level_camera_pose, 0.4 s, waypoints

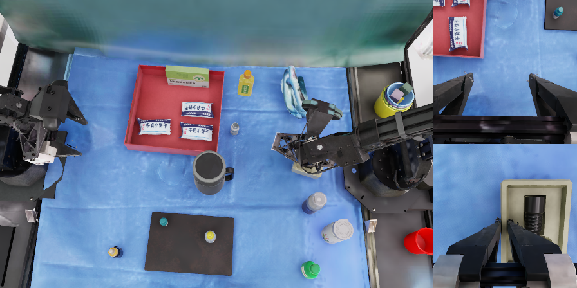R 227 898 323, 9 93 35, 95 3 -31, 6. L -282 706 282, 53 85 -1, -4 2 -100, 64. Camera 942, 1 94 35, 100 -1 0
R557724331509593535595503469006 L430676320553585499496502400064

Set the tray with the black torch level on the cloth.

R558726331511593536595500469000 L430676320553585499496501400065
